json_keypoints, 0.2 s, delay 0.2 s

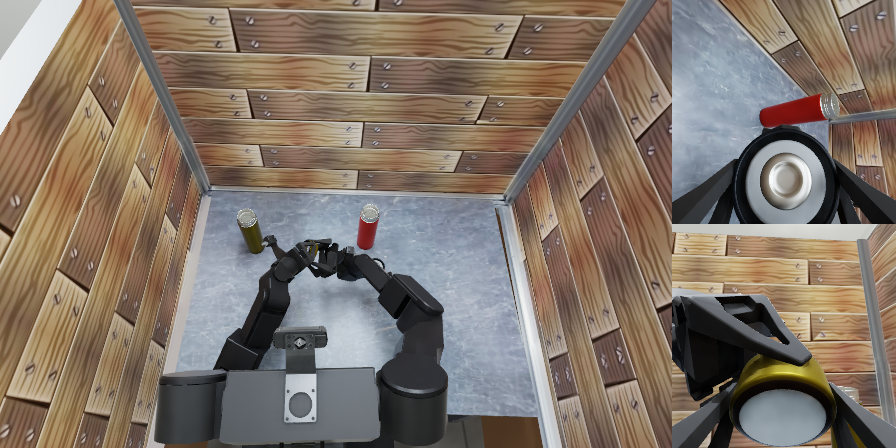R 457 7 241, 7 79 60, 100 -9 0, 67. L 458 12 247, 74 -49 -46, 10 -60 79, 66. Camera -93 -45 1311, 52 -3 -86, -3 -100 1
{"right": {"points": [448.4, -88.3, 168.7, 413.9, 11.1, 240.9, 500.4, 2.9, 241.3]}, "left": {"points": [368.6, 70.8, 302.5, 461.7, -13.5, 281.0, 453.5, 38.3, 213.2]}}

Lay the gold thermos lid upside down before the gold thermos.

{"right": {"points": [448.4, -87.5, 168.5, 397.4, 13.5, 240.5, 516.6, 2.4, 240.9]}, "left": {"points": [367.6, 70.9, 300.6, 458.7, -0.9, 262.6, 454.5, 25.9, 227.6]}}
